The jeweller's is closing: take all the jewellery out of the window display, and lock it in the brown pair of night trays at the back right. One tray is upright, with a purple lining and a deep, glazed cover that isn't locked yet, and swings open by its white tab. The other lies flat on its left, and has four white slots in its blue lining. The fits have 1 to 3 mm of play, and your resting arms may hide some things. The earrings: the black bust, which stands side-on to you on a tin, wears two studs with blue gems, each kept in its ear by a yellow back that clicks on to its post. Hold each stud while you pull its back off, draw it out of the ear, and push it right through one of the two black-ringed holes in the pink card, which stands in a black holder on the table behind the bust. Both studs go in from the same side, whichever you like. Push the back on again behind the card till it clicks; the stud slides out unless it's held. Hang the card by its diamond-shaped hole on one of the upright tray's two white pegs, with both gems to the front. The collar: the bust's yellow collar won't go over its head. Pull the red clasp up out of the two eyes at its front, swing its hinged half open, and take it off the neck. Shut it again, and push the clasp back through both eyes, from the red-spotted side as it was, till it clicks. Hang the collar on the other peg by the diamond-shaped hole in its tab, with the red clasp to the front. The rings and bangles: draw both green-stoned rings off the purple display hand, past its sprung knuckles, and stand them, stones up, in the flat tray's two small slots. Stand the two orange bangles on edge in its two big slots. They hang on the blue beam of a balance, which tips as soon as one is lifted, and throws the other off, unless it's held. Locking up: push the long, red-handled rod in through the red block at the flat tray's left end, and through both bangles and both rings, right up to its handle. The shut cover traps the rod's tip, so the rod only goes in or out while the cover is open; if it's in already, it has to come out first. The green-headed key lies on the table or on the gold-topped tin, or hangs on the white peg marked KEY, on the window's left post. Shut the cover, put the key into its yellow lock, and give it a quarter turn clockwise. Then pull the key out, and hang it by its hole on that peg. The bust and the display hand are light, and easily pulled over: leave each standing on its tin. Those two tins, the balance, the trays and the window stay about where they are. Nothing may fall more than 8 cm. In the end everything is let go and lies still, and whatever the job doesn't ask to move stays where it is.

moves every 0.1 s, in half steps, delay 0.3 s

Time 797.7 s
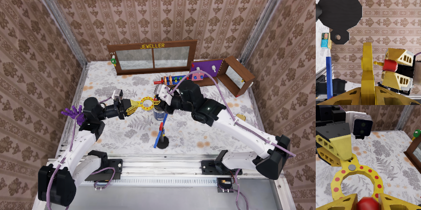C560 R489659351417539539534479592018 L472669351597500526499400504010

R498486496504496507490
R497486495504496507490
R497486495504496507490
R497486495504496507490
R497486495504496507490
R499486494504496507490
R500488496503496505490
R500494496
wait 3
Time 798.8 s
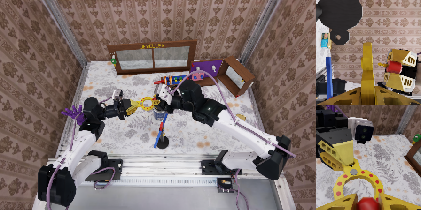C560 R488657351415536538533479592018 L472669351597500526499400504010

R504500498499498503490
R506500499499496503490
R511498499497490504490
R513496496496484506490
R514494493495480507490
R514494487495476509490
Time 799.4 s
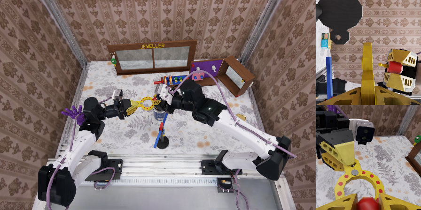C560 R489657351414535537532480593018 L472669351597500526499400504010

R512494483495474509490
R511496481495472507490
R506496481496476506490
R505498482497480504490
R499502485498484501490
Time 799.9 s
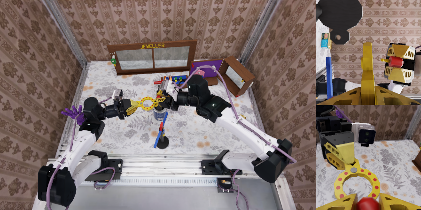C560 R492655352409531528525486596018 L472669351597500526499400504010

R499504489500490500490
R499506494502494499490
R500506496
R501506497
R501508497
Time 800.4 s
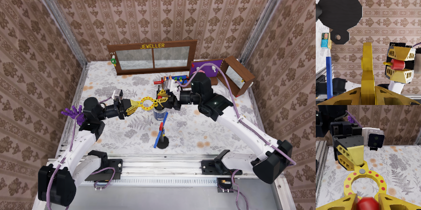C560 R493654350406529520517488598018 L472669351597500526499400504010

R501508497
R501508497
R501508497
R501508497
R501508497
R500506500
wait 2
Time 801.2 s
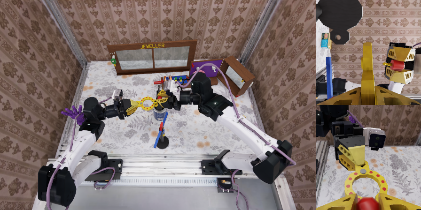C560 R493655350406529519516488598018 L472669351597500526499400504010

R497502499
R495504498499502498490
R491506500502506495490
R491510504503512492490
R487512506505516491490
R488514512505522488490
R490512516505524488490
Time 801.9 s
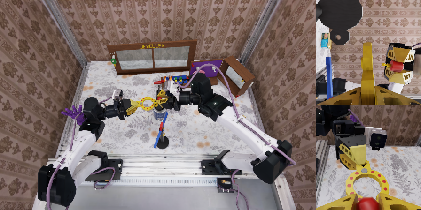C560 R492655349406529519515487598018 L472669351597500526499400504010

R491512518506526490490
R494506519505528491490
R493502517504528494490
R495500518503524496490
R497496517502522499490
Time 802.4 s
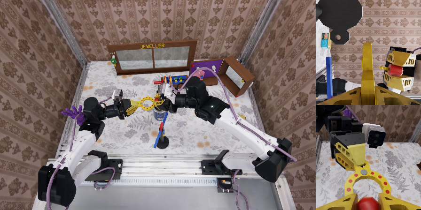C560 R489656349409533526521482596018 L472669351597500526499400504010

R499494516500518500490
R500494513501514502490
R499494512501512502490
R500494509501510502490
R500494509499508503490
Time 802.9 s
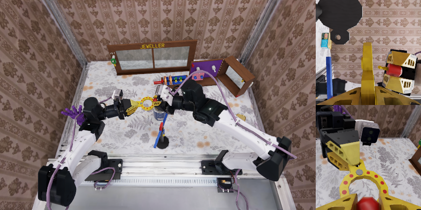C560 R488657349413535535529479593018 L472669351597500526499400504010

R499494507499508503490
R499494507499508503490
R499494507499508503490
R499496507499508503490
R499496507499508503490
R500496504
R500498504
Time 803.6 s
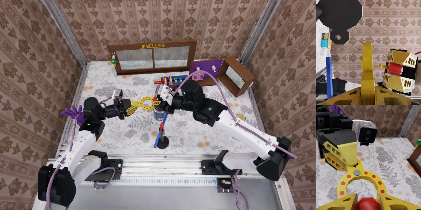C560 R488657350413534536530479593018 L472669351597500526499400504010

hold
hold
hold
hold
hold
R503498501
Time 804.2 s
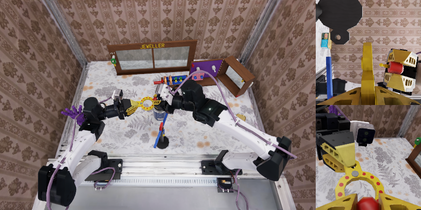C560 R488657350414534537532479593018 L472669351597500526499400504010

R505498502500498500490
R509496500499494503490
R513492496500490504490
R516490492501486506490
R516488488501482506490
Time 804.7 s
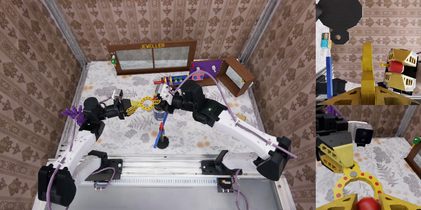C560 R488657351414534538533480592018 L472669351597500526499400504010

R513486485501478506490
R511486481501478506490
R510488479501476506490
R512488479502476508490
R514490478502476508490
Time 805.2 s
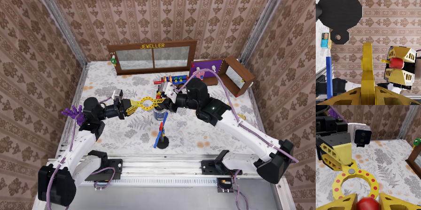C560 R492655351412531535531482593018 L472669351597500526499400504010

R514490478501476506490
R511488477501474506490
R513486476502474508490
R513486476502474508490
R513486476504476507490
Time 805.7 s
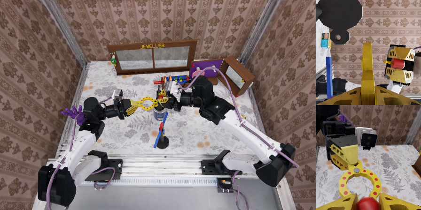C560 R494654350408527527524484596018 L472669351597500526499400504010

R514488475504476507490
R515490477501476506490
R515490477501476506490
R515492477501474506490
R514490475501474506490
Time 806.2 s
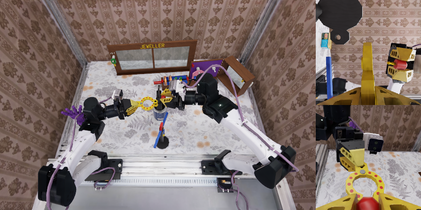C560 R497651349405523519516485598018 L472669351597500526499400504010

R515490477501474506490
R514490475499476507490
R515490477499476507490
R515492477499476507490
R516492479499476507490
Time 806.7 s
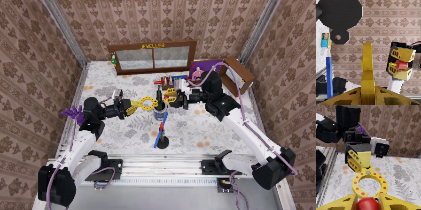C560 R500650347402519510508485599018 L472669351597500526499400504010

R516492479499476507490
R516492479499476507490
R515492481499474507490
R515492481497474508490
R516492483497476508490
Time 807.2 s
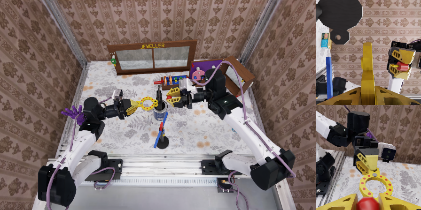C560 R503648345401515502500486599018 L472669351597500526499400504010

R516490483497476508490
R516490483497476508490
R517490485497476508490
R514490488496478506490
R513490489496482506490
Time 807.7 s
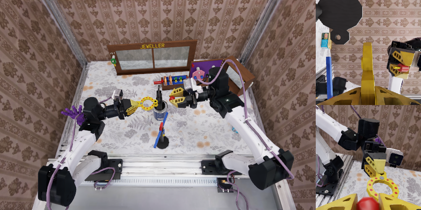C560 R506646343401510493491485599018 L472669351597500526499400504010

R508490489495484504490
R506492490495488503490
R505494493496490502490
R505494496496492500490
R505496497496492500490
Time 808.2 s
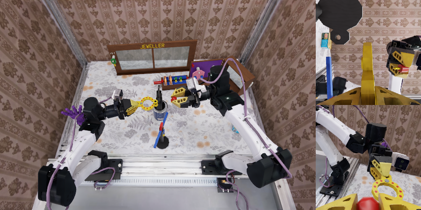C560 R507645342401507485484484598018 L472669351597500526499400504010

R505496497494492501490
R505500497491492500490
R505500497491494500490
R505500497491494500490
R505500497491494500490
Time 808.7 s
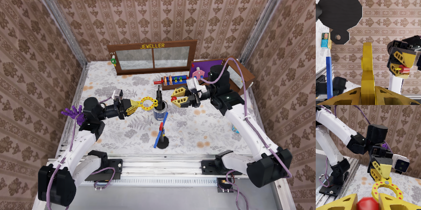C560 R507645342401507485484482597018 L472669351597500526499400504010

R505500497491494500490
R505500497491494500490
R505500497491494500490
R505500497491494500490
R505500497491494500490
R504500498491494500490
R503500496493496499490
hold
R501498497
hold
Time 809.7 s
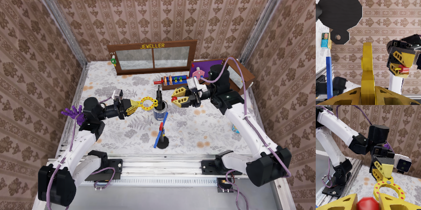C560 R508645342402507483482485597018 L472669351597500526499400504010

R502496499
hold
hold
hold
R496502500499500498490 L500498500
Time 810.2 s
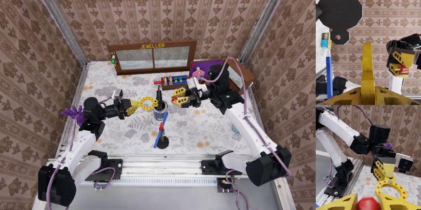C560 R508645342402507482482486597018 L472669351597500526499400504010

R489506501501502497490
R487508502
R485510505502506495490
R482514509503510492490 L500496500
R479516512505512491490 L500496500
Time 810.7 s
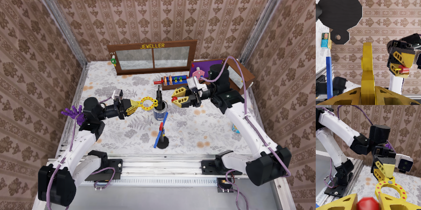C560 R508645342402507482481486597018 L472669351597500526499400504010

R480518514505514491490 L500494500
R480518514505514491490 L500494500
R481518516505514491490 L500494500
R481518516506514490490 L500494500
R481518516506516490490 L500492500
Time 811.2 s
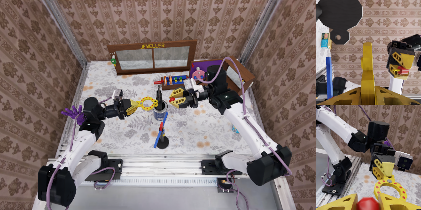C560 R505646342402510485484485598018 L472669351597500526499400504010

R481518516505516488490 L500492500
R481518516505516488490 L500490500
R481518516506516490490 L500490500
R481516516506516490490 L500490500
R486512513505514493490 L500490500
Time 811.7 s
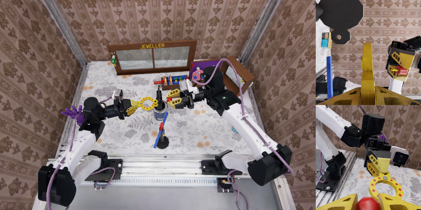C560 R502649343402515490488484598018 L472669351597501526500400504010

R487512515505514493490 L500490500
R486514516507516492490 L500492500
R483514515506516490490 L500494500
R483516515506518490490 L499494498
R484516517508518489490 L499494498501500497491
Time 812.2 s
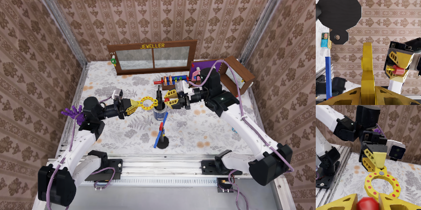C560 R500651344402519496493482598018 L472669351597501526500400504010

R484516517508518489490 L499492498
R489512514507516492490 L499492498
R487510515507516492490 L499492498
R487512515507518492490 L499492498
R485512514509520491490 L499492498
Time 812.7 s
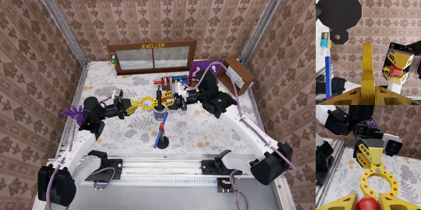C560 R497653345403524503498480598018 L472669351597501526499400505010

R486512516508522489490 L499492498
R486512518508524489490 L499494498
R487512520509524491490 L500496500
R491506518508520494490 L502498499
R500506513506512495490
